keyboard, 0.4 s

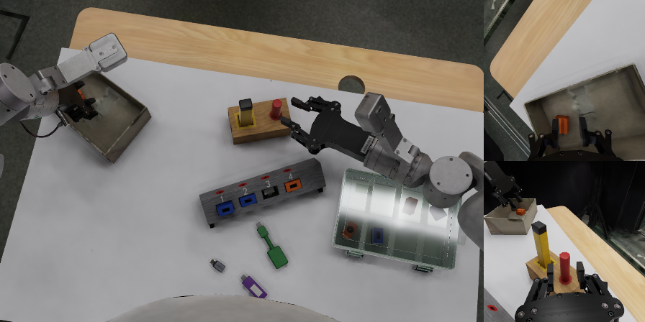R 87 844 295, -85 20 50, 50 -1 86, 30. L -274 877 343, 15 91 40, 55 26 -80, 27. Camera 944, 0 97 25, 100 0 0

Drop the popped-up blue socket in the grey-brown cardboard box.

L> r27 s1
